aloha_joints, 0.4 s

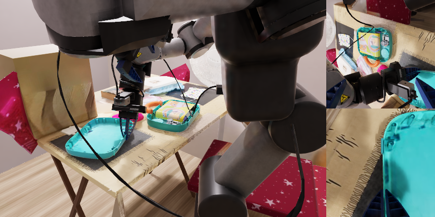R joints -33 -42 41 -95 113 -65 41, 340 -78 31, 3 50 -87, 100 -6 0, 3. L joints -73 59 -52 -117 -68 -67 36, 254 -21 303, -25 -58 -78, 20 75 -63, 102. Camera 109 638 459, 13 -91 -40, -99 -14 0
[-1.276, 1.025, -0.916, -2.045, -1.189, -1.169, 0.635, 1.00, -0.573, -0.731, 0.708, -1.652, 1.968, -1.143, 0.710, 0.03]

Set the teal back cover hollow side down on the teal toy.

[-1.276, 1.025, -0.916, -2.045, -1.189, -1.169, 0.635, 1.00, -0.588, -0.779, 0.685, -1.727, 1.931, -1.186, 0.708, 0.00]
